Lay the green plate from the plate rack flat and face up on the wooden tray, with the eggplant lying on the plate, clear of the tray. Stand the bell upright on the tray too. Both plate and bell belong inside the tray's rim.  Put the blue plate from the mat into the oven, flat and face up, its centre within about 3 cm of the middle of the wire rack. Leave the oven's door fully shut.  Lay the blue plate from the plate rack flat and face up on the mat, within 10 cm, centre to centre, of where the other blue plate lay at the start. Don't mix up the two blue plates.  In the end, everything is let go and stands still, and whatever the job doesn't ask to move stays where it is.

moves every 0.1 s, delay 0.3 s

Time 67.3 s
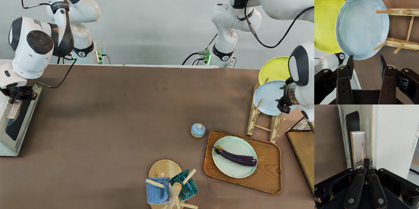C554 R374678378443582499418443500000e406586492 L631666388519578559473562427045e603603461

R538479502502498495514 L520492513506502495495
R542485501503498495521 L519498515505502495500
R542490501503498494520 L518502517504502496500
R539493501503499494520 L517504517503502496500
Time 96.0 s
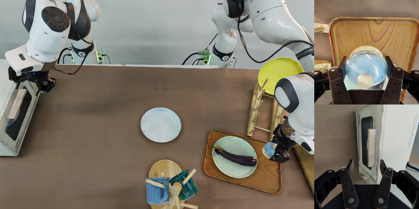C554 R394663379447585499415447498060e409585496 L624701341504600500474501404064e598609456

L500534486499502504490
L498526487498502504490
L497523487498502504490
L497520488498502504490
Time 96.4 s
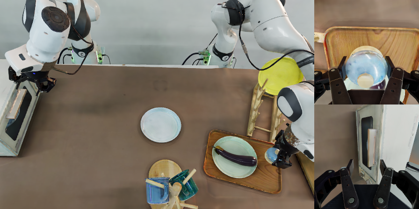C554 R394663379447585499415447498060e409585496 L628708339503600502474503403064e599614452

L498519489498502504490
L499518489497502504490
L499518489497502504490
L499517490498502504490
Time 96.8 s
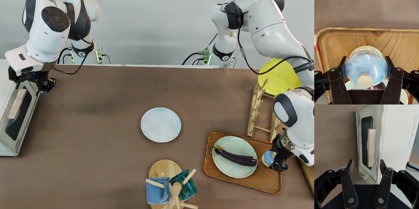C554 R394663379447585499415447498060e409585496 L628714338503600503474503403064e599616450

L498517491498502504490
L498516491498502504490
L498515491497502504490
L498513491497502504490
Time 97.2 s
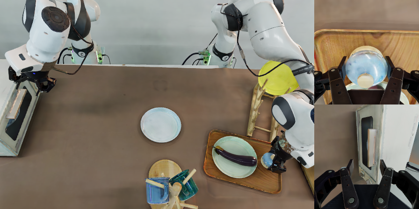C554 R394663379447585499415447498060e409585496 L628717338504600502474503404064e599618449

L498511492498501504490
L499509493498501504490
L499508493498501505490
L498508493498501505490
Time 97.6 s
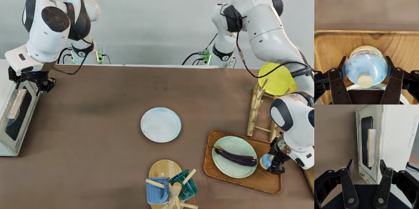C554 R394663379447585499415447498060e409585496 L628719337504600502473503404064e599618448

L498507493498501505490
L499507493498501503490
L500505494
L499502496
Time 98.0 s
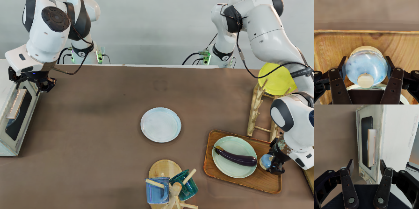C554 R394663378447585499415447498060e409585496 L627720337502600502473502404064e599619448

L499500497
L499498498
L499499499
L500499500
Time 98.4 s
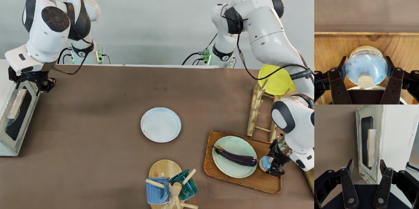C554 R394663378447585499415447498060e409585496 L627722336500600500473500404064e599620447

hold
hold
L500500501501500500519
L500500501501500500519
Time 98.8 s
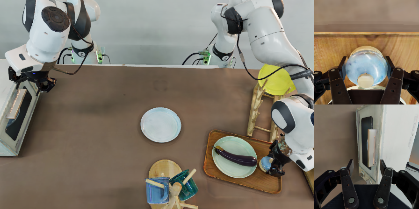C554 R394663378447585499415447498060e409585496 L627721335500600500472500404064e599620447

L500500501501500500519
L500500501501500500514
hold
hold
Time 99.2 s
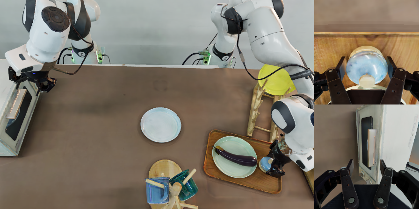C554 R394663378447585499415447498060e409585496 L627721335500600500472500404075e599620447

hold
hold
hold
hold
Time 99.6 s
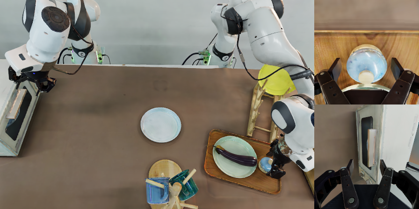C554 R394663378447585499415447498060e409585496 L627721335500600500472500404083e599620447

hold
L501491500
L501482500
L501460502
L501441505
L500433514
L499431524
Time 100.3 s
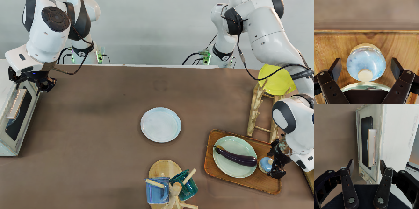C554 R394663378447585499415447498060e409585496 L627719335500600501472501404083e600620447

L498433538
L496435549
L495447551501499499505
L494458549501499499505
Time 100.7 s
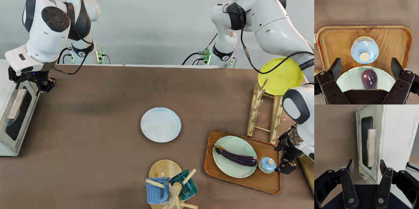C554 R394663378447585499415447498060e409585496 L627703335499600500471499404083e601615451

L496474541501499500505
L497486533
L498495525
L499499519
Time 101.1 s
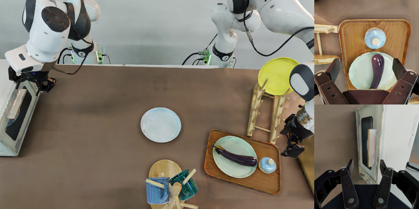C554 R394663378447585499415447498060e409585496 L626686343499600499471499404088e601605460

L500499516501499497500
L500498514501499497500
L500498513
L501497513
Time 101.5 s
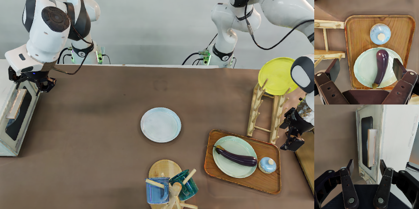C554 R394663378447585499415447498060e409585496 L626684347498600500471499404088e602602464

L500498512
L500499510
L500500506
L501502503
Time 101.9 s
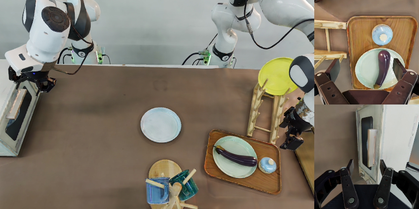C554 R394663378447585499415447498060e409585495 L626684348500600501472501404088e601601465

L501502500
L501502498
L500501497
L500500497
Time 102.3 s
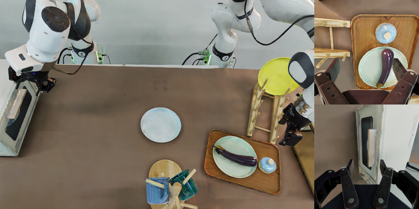C554 R394663378447585499415447498060e409585495 L626683351500600501472501404088e602599467

L500500497
L500500497
L501500497
L501500497
L501500497
L501500497
L501500497
L501501498
L501501498
L501502499
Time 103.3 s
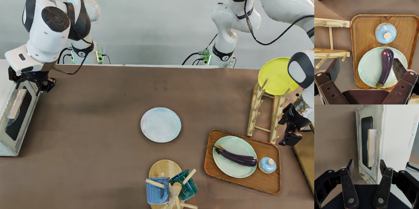C554 R394663378447585499415447498060e409585495 L626683351500600500472500404088e602599467

L501502499
L501502499
hold
hold
hold
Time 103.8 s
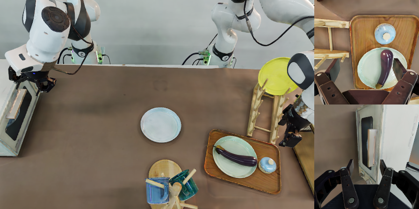C554 R394663378447585499415447498060e409585495 L626684350500600500472501404088e601599467

done
